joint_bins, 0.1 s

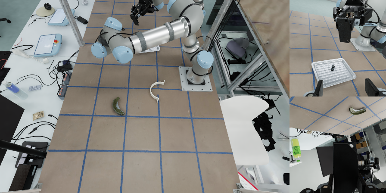R joints 112 -77 113 -194 -57 183, 509 139 376, 50 80 -33, -76 59 27, 40. L joints -65 -119 -64 -143 52 141, 561 313 341, -33 -84 -43, -94 23 26, 70. Camera 453 1113 1007, -3 -49 -87, -100 -1 4

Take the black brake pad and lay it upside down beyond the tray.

128 128 128 128 128 128 1 128 128 128 128 128 128 200
